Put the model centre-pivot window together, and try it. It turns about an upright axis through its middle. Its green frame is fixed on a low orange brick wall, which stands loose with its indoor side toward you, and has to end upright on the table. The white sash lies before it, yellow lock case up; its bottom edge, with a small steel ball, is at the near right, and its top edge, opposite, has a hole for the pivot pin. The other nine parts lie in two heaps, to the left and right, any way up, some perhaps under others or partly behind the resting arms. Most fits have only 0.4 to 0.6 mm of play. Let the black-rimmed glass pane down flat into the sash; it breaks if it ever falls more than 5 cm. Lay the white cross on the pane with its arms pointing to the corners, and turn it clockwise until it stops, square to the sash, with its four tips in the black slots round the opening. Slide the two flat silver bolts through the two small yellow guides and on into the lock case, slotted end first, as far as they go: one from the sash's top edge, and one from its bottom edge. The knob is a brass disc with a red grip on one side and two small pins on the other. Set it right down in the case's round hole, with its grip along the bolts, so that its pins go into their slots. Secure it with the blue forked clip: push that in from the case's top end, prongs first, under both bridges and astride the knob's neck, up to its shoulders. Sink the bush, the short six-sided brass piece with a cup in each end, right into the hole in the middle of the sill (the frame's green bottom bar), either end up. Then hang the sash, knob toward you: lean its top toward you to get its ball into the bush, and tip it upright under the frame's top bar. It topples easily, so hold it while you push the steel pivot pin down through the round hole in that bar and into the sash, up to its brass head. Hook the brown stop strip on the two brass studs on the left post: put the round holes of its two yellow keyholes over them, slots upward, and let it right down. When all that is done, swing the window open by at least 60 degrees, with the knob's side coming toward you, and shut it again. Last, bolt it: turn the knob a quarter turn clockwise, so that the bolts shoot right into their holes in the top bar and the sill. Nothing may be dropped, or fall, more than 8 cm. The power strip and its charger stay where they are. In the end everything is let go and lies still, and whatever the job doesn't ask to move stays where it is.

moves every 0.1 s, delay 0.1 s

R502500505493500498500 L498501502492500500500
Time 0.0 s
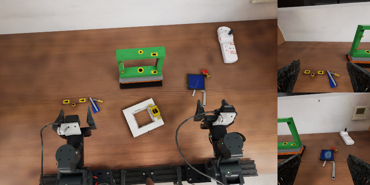C569 R568681314495511599600505504090 L441680304487509599599505512091

R504500510486501496500 L496503503484500501500
R506497513481500495500 L495501504479500501500
R505487514484499495500 L496491506482501501500
R505489515483499495500 L497490507483501500500
R503492516483498496500 L497494507482501500500
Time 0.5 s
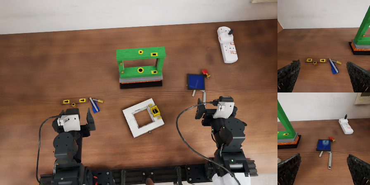C569 R571687316498535594600502501090 L440686304486534593599508512091

R504492517483498496500 L496494508481501499500
R505491517484498497500 L495493509482501498500
R505491518484497497500 L495493510482501497500
R505492518484497498500 L495494510483501497500
R504492519484497498500 L496495510483501496500
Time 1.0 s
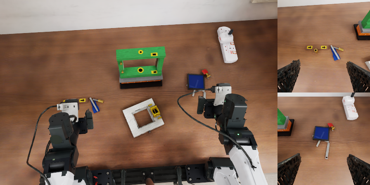C569 R573692321500569573600497503090 L438691304488567573599509508091

R504493519483497499500 L495496510483500496500
R503490516491498499500 L497492510491500497500
R503490516493498500500 L496491511492500497500
R503491514492498501500 L496492509491500496500
R504492516491498501500 L495491512492500496500
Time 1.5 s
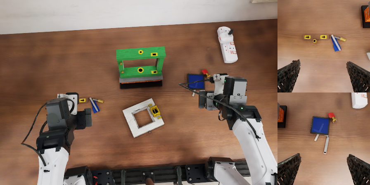C569 R574695324500585553600497505090 L437695304491585553600506507091

R503492515492498501500 L497494511492500496500
R503492515492498501500 L497493510492500496500
R503493516492498501500 L496492512492499496500
R503493515493498502500 L496493512494499496500
R501492513498498502500 L497492511498499497500
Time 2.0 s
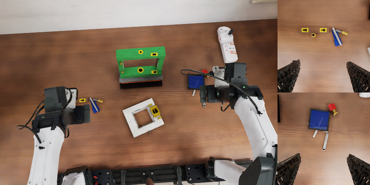C569 R576696327499594535600499507090 L436697305496594535600502507091

R500491511 L498490510
R500490509503499501500 L498489509503500499500
R500490508503499501500 L498490509503500499500
R500490509503499501500 L498490509503500499500
R500491508503500501500 L498490509503499499500
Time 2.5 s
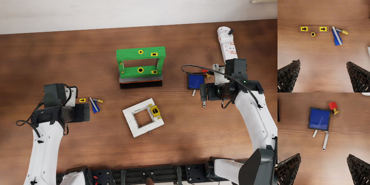C569 R576696328498594533600500508090 L436697305497595533600501507091

R500493506 L498492507
R500497503 L499496504
R500498502 L499499502
R500499501
hold
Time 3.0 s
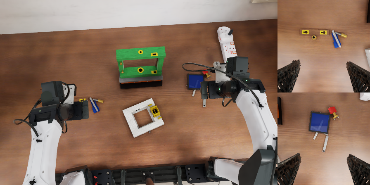C569 R576694330497594535600500508090 L436695307497594535600500507091

hold
hold
R498503504498507502500 L514503503498507501460
R495505507496514505500 L529506505496515502460
R495505506497513505500 L526506504496514502478
R496505505496516505500 L529507503496515503500
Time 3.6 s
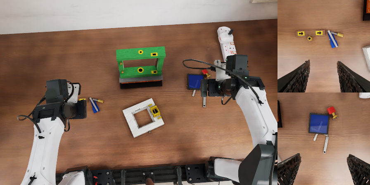C569 R576695331497594533600503501090 L440696309500595533600500500051

R495505507496519505500 L533507505495518504500
R496504506497516504500 L527506504496515504500
R496506505496518504500 L527507504496516505500
R496505506495520505500 L532507504496518505500
R496505506496516503500 L526506503496515504500
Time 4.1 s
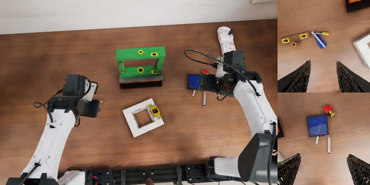C569 R575697333496595530598509483090 L451698310504596527598501482049

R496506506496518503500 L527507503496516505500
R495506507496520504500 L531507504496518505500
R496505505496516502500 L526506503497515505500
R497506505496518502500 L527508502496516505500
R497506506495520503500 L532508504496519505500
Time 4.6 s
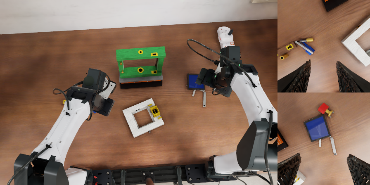C569 R574699337495597525591514462090 L464701313507598520592502460049

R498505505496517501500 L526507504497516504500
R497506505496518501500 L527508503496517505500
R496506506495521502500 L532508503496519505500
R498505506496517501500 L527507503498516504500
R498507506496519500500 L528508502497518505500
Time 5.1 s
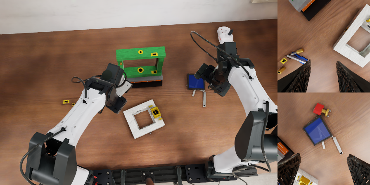C569 R573701339495598521580517442090 L475703316507599514581502442049

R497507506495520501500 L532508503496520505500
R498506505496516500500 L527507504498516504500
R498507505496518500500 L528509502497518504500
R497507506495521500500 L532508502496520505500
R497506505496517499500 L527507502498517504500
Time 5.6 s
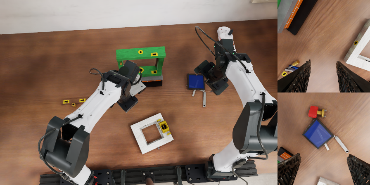C569 R573703342494598517565516426090 L486705318506600507568502426049

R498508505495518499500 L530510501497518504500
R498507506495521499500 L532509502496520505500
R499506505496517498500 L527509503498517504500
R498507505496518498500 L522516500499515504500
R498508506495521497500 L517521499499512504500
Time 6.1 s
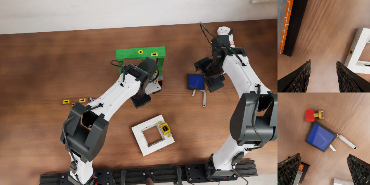C569 R571705346494599513546514412090 L499708321503600502549500413049

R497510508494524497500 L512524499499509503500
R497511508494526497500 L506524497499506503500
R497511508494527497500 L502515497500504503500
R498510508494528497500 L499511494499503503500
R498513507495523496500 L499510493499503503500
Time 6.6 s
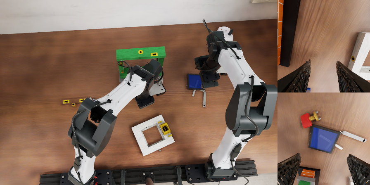C569 R570708350495600506516507402090 L503714323503600501542500409049

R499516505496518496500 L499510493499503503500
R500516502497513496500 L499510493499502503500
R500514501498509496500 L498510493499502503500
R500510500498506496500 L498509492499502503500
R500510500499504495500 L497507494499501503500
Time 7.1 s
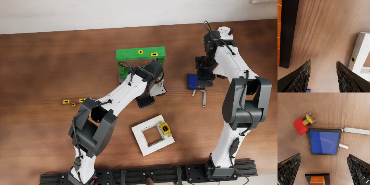C569 R569713351496600502497502400090 L504715322503600501541500409049

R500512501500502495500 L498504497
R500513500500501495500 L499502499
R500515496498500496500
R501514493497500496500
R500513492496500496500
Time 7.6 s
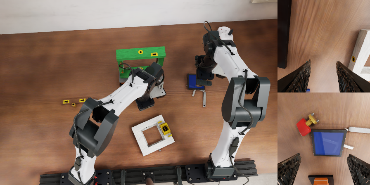C569 R569714354496600505494504400090 L503716321500600501540500408049

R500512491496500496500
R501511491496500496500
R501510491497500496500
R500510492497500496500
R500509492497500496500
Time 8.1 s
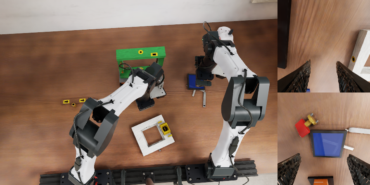C569 R569715353497600503494503400090 L503716321500600501540500408049

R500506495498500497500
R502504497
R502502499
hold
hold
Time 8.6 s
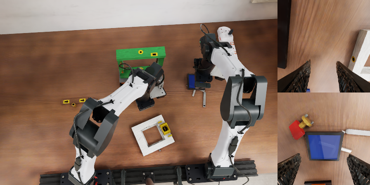C569 R569717351500600501494501400090 L503716321500600501540500408049

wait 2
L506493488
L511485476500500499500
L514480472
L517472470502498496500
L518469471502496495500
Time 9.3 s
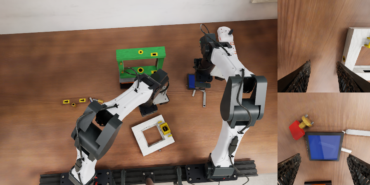C569 R569717351500600501494501400090 L506717315498600498538499407049

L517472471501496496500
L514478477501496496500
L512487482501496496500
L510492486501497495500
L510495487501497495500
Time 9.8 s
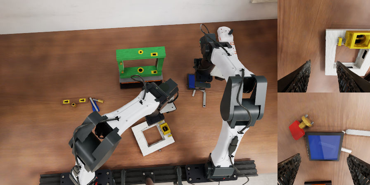C569 R569717351500600501494501400090 L512713304498600499538500408049

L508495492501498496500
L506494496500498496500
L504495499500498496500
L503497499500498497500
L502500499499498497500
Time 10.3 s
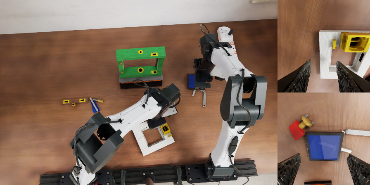C569 R569717351500600501494501400090 L513715301499600499539500408049

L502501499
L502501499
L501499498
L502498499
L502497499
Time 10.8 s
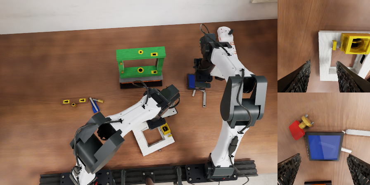C569 R569717351500600501494501400090 L513716301499600500539500408049

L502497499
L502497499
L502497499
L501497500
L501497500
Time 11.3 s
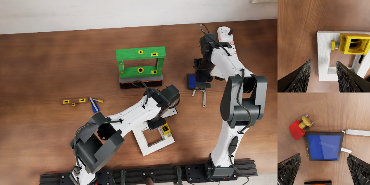C569 R569717351500600501494501400090 L514716300500600498540498408049

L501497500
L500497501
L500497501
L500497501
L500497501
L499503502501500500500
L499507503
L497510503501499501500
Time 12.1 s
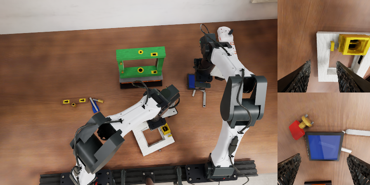C569 R569717351500600501494501400090 L514717300501600498540498408049

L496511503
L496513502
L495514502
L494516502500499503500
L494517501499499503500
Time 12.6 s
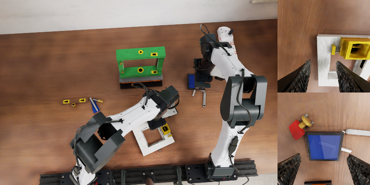C569 R569717351500600501494501400090 L515719301503600500540499408049

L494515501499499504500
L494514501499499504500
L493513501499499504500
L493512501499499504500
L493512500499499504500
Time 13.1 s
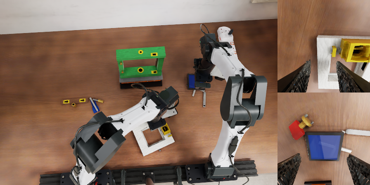C569 R569717351500600501494501400090 L515720301504600501540499408049

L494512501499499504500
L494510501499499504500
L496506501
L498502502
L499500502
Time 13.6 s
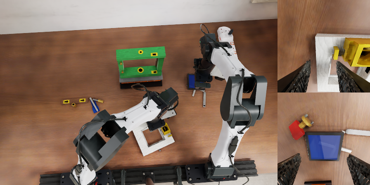C569 R569717351500600501494501400090 L514723301501600499541499409049

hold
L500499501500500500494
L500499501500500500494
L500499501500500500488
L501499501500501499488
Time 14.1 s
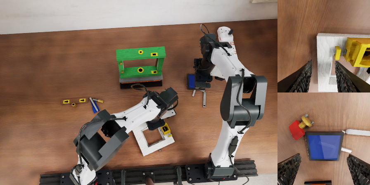C569 R569717351500600501494501400090 L513723301500600499541499409041

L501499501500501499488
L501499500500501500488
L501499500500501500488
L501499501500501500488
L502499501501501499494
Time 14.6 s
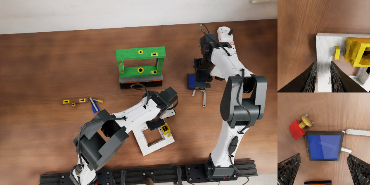C569 R569717351500600501494501400090 L513723301500600499541499409025

L502499501501501499494
L501499500500500500494
L501499500500500500504
hold
hold
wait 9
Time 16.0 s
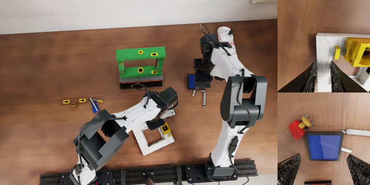C569 R569717351500600501494501400090 L513723301500600499541499409025

hold
hold
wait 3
L495499500500493499500
L489499501500485499500
L483499501500477499500
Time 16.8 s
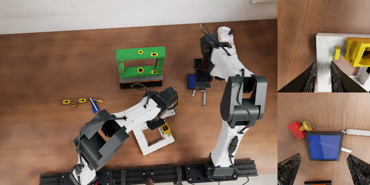C569 R569717351500600501494501400090 L514723301500600499542499409025

L478499501500473500500
L475499499499470500500
L474499498499470500500
L474499498499469499500
L474499497499469499500
